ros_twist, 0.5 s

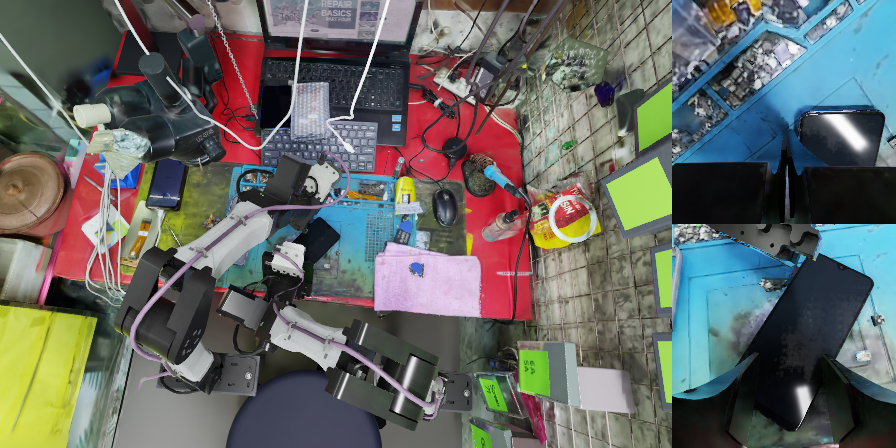R 247 66 28, 89 -15 -44, -17 -99 0, 53. L 357 45 17, 35 -38 -85, -63 -77 9, 0. Camera 79 -26 885, 29 1 -96, 7 -100 1

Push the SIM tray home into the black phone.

right_twist: {linear: {x: -0.002, y: 0.001, z: -0.001}, angular: {x: 0.00, y: -0.01, z: 0.00}}
right_gripper: {position: 0.052}
left_twist: {linear: {x: 0.000, y: -0.001, z: 0.000}, angular: {x: 0.00, y: -0.01, z: 0.01}}
left_gripper: {position: 0.000}
